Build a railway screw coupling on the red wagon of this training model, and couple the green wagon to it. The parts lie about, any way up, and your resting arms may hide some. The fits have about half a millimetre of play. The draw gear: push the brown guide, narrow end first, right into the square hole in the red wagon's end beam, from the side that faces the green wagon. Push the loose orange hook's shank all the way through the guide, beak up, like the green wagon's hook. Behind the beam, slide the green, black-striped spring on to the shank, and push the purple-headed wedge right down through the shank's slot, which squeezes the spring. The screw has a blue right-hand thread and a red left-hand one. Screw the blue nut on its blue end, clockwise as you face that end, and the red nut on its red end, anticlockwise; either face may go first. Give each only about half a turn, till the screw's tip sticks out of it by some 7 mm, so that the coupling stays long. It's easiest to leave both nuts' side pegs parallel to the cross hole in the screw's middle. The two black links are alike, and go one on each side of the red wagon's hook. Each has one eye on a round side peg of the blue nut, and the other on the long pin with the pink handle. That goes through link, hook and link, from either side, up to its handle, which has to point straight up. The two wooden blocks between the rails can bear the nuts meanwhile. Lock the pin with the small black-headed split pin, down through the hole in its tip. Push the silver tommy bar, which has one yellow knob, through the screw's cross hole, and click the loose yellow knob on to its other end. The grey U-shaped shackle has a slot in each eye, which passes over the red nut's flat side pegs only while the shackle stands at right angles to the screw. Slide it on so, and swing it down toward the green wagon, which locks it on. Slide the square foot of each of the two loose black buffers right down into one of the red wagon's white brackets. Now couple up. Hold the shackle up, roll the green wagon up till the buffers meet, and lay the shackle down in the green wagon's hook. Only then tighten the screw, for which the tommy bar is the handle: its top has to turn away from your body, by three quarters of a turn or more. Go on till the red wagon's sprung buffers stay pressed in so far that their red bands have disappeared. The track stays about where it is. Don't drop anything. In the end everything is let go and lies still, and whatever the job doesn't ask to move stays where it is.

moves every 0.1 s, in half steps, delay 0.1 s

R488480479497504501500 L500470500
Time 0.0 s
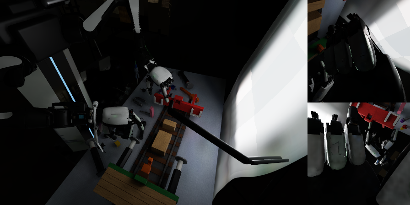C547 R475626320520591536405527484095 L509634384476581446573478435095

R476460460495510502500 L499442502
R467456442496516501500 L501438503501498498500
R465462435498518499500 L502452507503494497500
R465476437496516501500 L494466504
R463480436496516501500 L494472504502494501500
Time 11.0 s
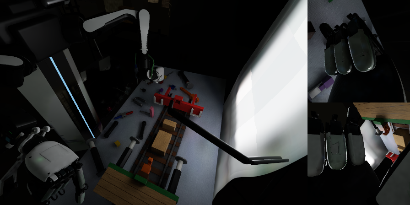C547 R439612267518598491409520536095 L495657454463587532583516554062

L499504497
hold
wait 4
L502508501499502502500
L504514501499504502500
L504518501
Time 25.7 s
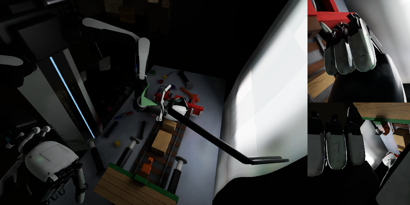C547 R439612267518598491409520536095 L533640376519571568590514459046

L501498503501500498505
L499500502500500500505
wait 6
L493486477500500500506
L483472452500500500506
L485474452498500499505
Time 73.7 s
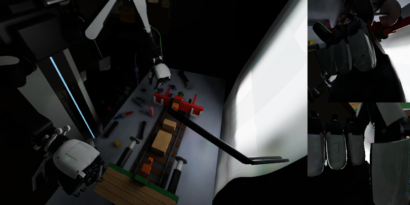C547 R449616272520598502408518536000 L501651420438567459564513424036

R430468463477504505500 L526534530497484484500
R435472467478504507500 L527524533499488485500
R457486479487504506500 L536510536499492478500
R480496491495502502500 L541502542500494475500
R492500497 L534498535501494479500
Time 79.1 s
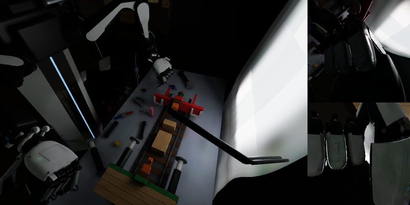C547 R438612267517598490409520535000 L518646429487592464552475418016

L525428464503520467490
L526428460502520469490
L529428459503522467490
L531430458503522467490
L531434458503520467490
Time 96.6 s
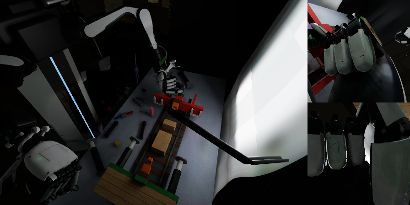C547 R438612267517598490409520535000 L541633396576554463464487408016

L496512501504506508490
L496512501503508503490
L495512502
L496508501
L496508501
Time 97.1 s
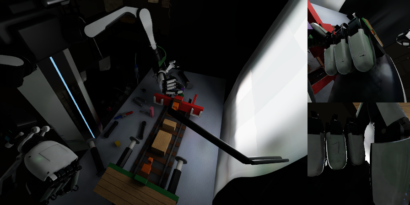C547 R438612267517598490409520535000 L541634396574556462463487408016

L496508501
L496508501
L496506501
L496506501
L497506501
L497506501
L497506501
L497504501
L497504501
L497504501
L497504501
L497504501
L497504501
L497504501
L497504501
L498504499
L498506499502500501518
L496508499500500500518
L496506499500500500514
L501490496496500499509
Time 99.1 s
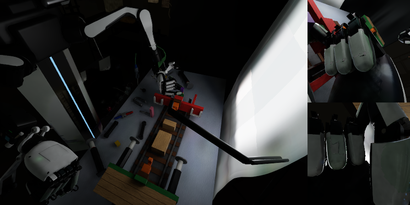C547 R438612267517598490409520535000 L540637396573557463463489408022

L504490495496500499507
L504490495496500499506
L504490495496500499506
L504490495497500497505
L504490495497500497505
L504490495497500497505
L504490495497500497505
L502490494496500499505
L503490497496500499505
L503492499496500499505
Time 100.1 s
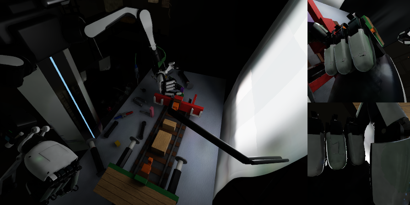C547 R438612267517598490409520535000 L540637396573557463463488408024

L503492499499500497505
L503492499499500497505
L503492499498500499505
L502494501498500499505
L502494501498500499505
L503494499498500499505
L503494499498500499505
L502496501498500499505
L502496501500498500505
L502496501
hold
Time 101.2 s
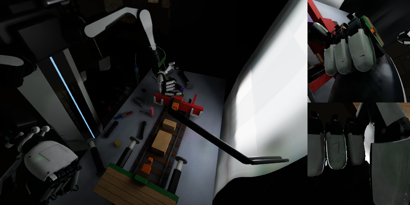C547 R438612267517598490409520535000 L540636396573557463463488408025

hold
hold
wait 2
R504514527506500500536 L506478502499500497518
R504526554510500501536 L511456504499500497518
R507534570514498503529 L514444503499500497514
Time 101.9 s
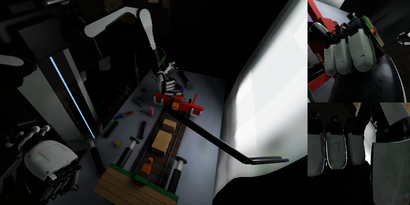C547 R438612269518598491409520537011 L540636396572559464463488408031

R511536580516496503518 L513440505499504504510
R511534578515496501511 L509450510502506513507
R512530576513496498508 L512456515504504514506
R508532575511496504506 L508450526506500513505
R507534579513496505506 L501446534510496514500
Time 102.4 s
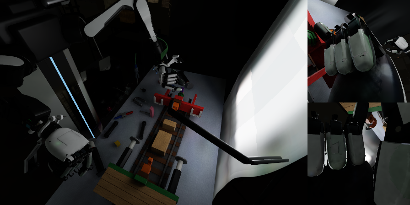C547 R439621286515599502409513539029 L540626397562569462461484409040

R511532580515496501505 L498444537513494513500
R509532579513494500505 L495442540514494513500
R508534581514496503505 L490444541514492513500
R505534578511496504505 L491444539513492511500
R510534582514494503505 L491456533512496515500
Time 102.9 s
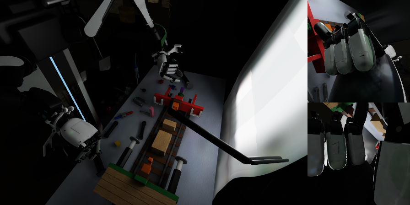C547 R440627301515598511409510540030 L536618405551581471467488406040

R509534584514494503500 L491466526509498516500
R507534583514494503500 L496468524506498513500
R507536583516494503500 L491480520507498517500
R507538585516494503500 L487488519508500520500
R507536579514494503500 L490488518506500515500
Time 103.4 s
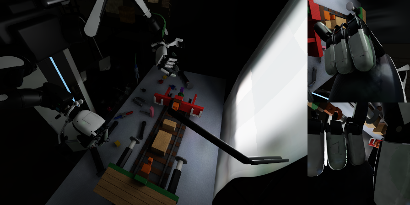C547 R442633317515597521408505540030 L531614410533592479470489405040

R506538580514494503500 L487492519507498515500
R506538580516494503500 L480500521511496518500
R505538578516494503500 L480498516507498515500
R505540578516494503500 L475502517509496516500
R506544576518496504500 L466510520513496517500
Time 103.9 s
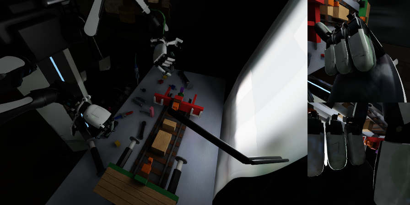C547 R443642334513593533408499539030 L523616415513598488473492404040

R504544575518494504500 L469508517512496515500
R501552564520494503500 L457512519515496518500
R499560557524496504500 L449518518517494519500
R494552536516496508500 L459512513513496513500
R495542520506498506500 L457514508514496509500
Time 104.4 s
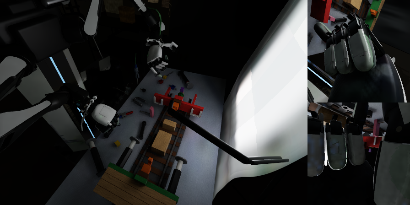C547 R444652347511587548407492536030 L512621419498600501476500403040

R500536513 L446518509516492510500
R498536512 L446518504514494507500
R495524509 L438520502516492508500
R496512505 L437520497516492503500
R501504503 L437516491512494502500
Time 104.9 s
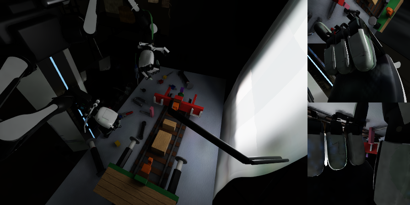C547 R444659350509586550407489535030 L497628421488598517482514403040

L434516482512488502500
L439514468510484495500
L444510460505486491500
L459504448497478490500
L475502438491470490500
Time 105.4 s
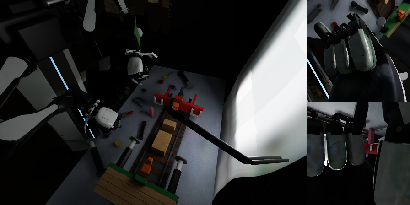C547 R444659350509586550407489535030 L483632414487596523495523403040

L500502439487466494500
L519504445485466499500
L531506447485466501500
L540510450487464502500
L543514449486466504500
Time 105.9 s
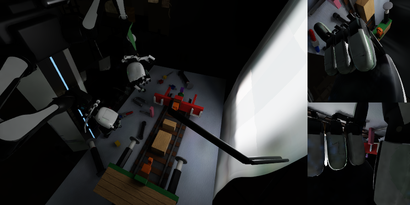C547 R444659350509586550407489535030 L487632401482598508527513404040

L545514448484468503500
L543514449487468502500
L540514450491470501500
L528512450490466505500
L521510450490466505500
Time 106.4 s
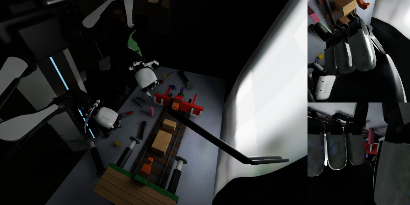C547 R444659350509586550407489535030 L495635391479598494551505414040

L511506455490466503500
L504504459490466503500
L497498467491468501500
L493492472491468497500
L502514482498466493500
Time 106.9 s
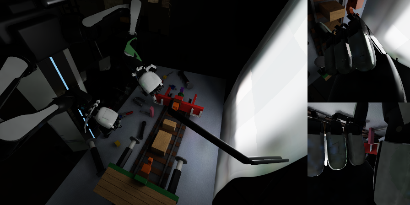C547 R444659350509586550407489535030 L498635382483596477577498437040

L509540486506468494500
L505536491507480498500
L501536490508480496500
L499536491506476494500
L496532492506482494500
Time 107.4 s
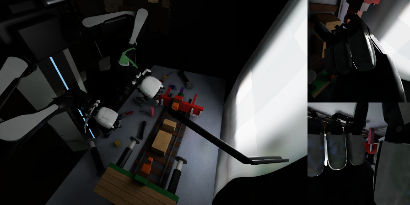C547 R444659350509586550407489535030 L500642380495597478590495456040

L493528489505492498500
L496524488
L497522490503498499500
L498518493
L498516493503498499500
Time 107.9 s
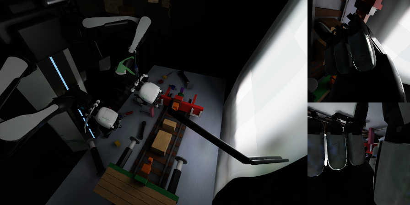C547 R444659350509586550407489535030 L498646377497598479591494459040

L499516496
L499518496503498499500
L501514498
L502508501
L504504501
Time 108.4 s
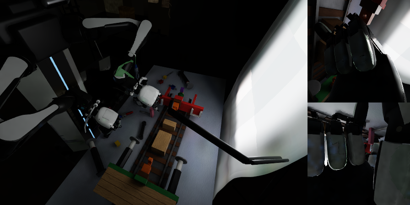C547 R444659350509586550407489535030 L497649376498598480591494459040

L503502503
L503502503
L503502503
L503502503
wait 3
R499512504 L503516503501500498500
R495520507501498498500 L507528505
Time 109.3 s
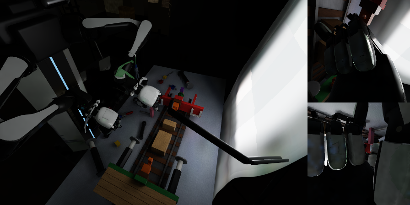C547 R444659350510586550407490535030 L498650376499598480591493460040

R494520506 L502526505
R492520506 L501520503503502499500
R494518504 L503518499
R496514505 L502518501
R497514503 L501518503
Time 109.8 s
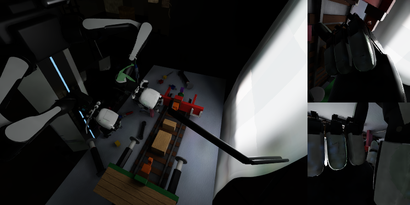C547 R443664352509586550407490535030 L499656377500598482591493459040

R497508501 L502510501
R497510501 L501510498
R499512502 L501512498
R499512504 L500514500
R497508501500500500468 L500510500502500501460
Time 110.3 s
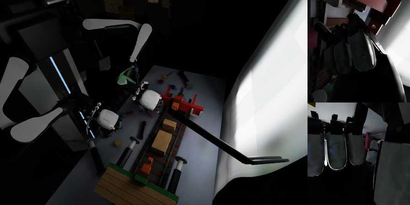C547 R444666352510586550407490535030 L499658378500598482591493459040

R497504501500500500468 L499504497501500498460
R498502499499500502482 L499500497500500500474
R498502499499500502487 L497500497500500500491
R498502499500500500487 L499500497500500500491
R498502499500500500487 L499500497500500500491
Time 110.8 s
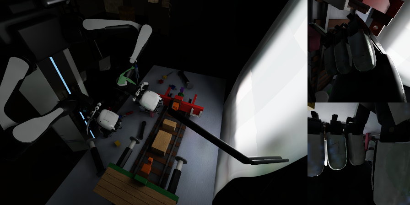C547 R444666352510586550407491535016 L499659378500598482591493459013

hold
hold
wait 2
R498474499 L499468502
R499446497503500499490 L501438503
R508442503513500492490 L515420494
